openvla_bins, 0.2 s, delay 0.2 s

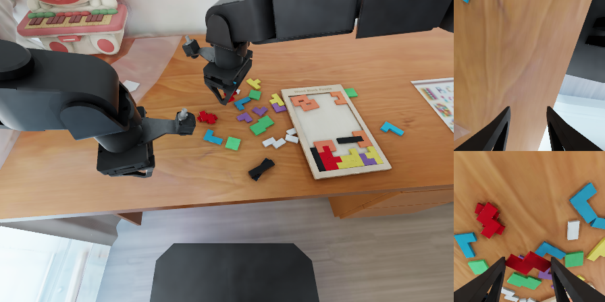R 4 -139 485, 1 50 87, 47 -76 44, 52. L -149 22 368, 1 50 87, 24 84 -48, 41. Base. Camera 409, 0 -50 -87

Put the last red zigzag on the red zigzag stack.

114 134 125 129 127 126 112 128 128 128 128 128 128 111 128 128 128
